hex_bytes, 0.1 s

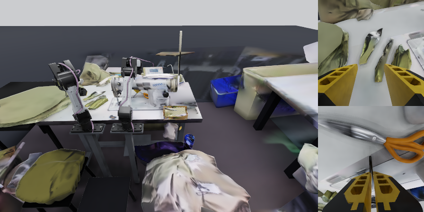R -185 666 1076, -5 97 -22, 91 -4 -41, 3. L -603 609 962, 17 71 68, 97 -1 -23, 55. Camera 712, 0 61 79, 100 0 0

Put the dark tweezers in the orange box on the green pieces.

82E7CB7218458AE8B7FFF80080080080080080067F
